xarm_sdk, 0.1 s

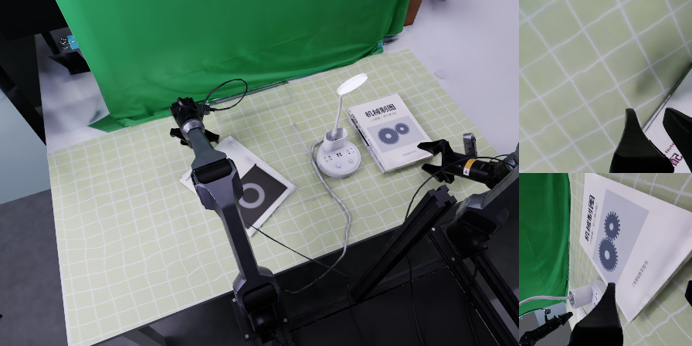R 238 -317 58, 78 33 -53, -47 -24 -85, 77. L 512 313 43, 16 -9 -98, -49 -87 0, 34. Camera -208 366 1040, 49 -17 -86, -33 -94 0
right.set_servo_cartesian([238.4, -316.7, 58.1, -121.9, -2.1, -65.9])
right.set_gripper_position(655)
left.set_servo_cartesian([511.5, 312.8, 43.0, 179.8, -10.5, -29.1])
left.set_gripper_position(286)

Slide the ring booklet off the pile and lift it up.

right.set_servo_cartesian([238.5, -316.4, 58.4, -121.9, -2.3, -65.7])
right.set_gripper_position(651)
left.set_servo_cartesian([500.9, 296.9, 13.4, 172.7, -9.5, -26.8])
left.set_gripper_position(277)
